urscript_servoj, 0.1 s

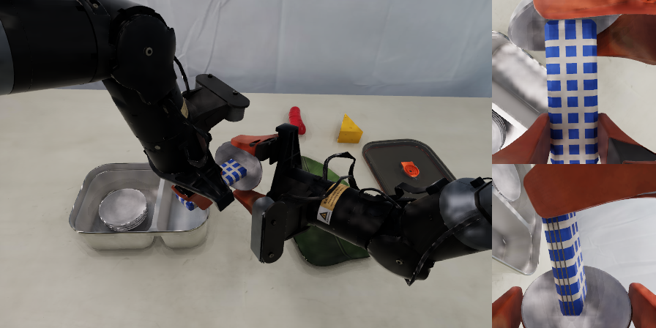R joints 34 104 -31 -20 -59 -69, 319 -5 151, 62 76 -20, 28 2 96, 77. L joints -42 96 -75 -3 61 10, 274 52 158, 15 -16 -98, -74 -67 -1, 33. Camera -7 -6 485, 71 -1 -70, 1 -100 2
servoj([0.5965, 1.8138, -0.5342, -0.3480, -1.0254, -1.1956]) # right
rq_move(57) # right
servoj([-0.7268, 1.6835, -1.3025, -0.0507, 1.0584, 0.1662]) # left
rq_move(169) # left

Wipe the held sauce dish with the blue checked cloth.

servoj([0.6014, 1.8122, -0.5332, -0.3368, -1.0219, -1.1586]) # right
rq_move(89) # right
servoj([-0.7084, 1.5130, -1.0586, -0.0745, 0.9203, 0.2022]) # left
rq_move(203) # left
